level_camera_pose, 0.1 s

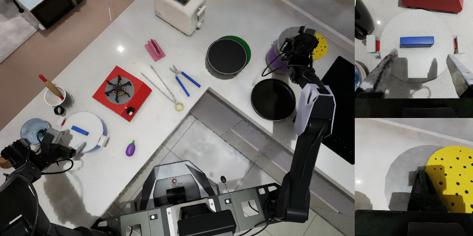R 487 778 514, 33 45 83, 93 1 -38, 0. L -410 812 109, 29 71 64, 91 0 -42, 87. Camera 933, 0 97 23, 100 0 0
R622695378533545583593501462000 L398703277529571564591500458087

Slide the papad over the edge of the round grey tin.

R621695378533547582593500462000 L398703277529571564591500458088
